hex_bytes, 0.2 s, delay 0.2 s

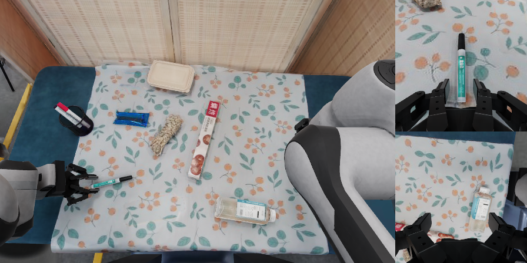R 250 567 167, -1 100 -4, 2 -4 -100, 85. L -359 829 159, 60 79 15, 25 0 -97, 37. Camera 867, 0 92 40, 100 0 0

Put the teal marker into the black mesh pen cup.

8008008008008008000027E87FC83E8008008009C8
